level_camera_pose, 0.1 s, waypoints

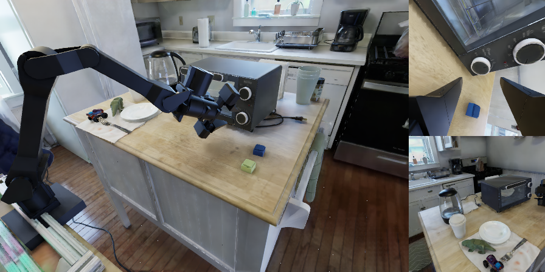R 69 314 590, 71 49 51, 59 -81 -5, 57. Camera 413, -3 55 84, 100 5 0
R517578397571549551559419495057

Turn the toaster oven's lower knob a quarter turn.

R519579399571549551559419495057
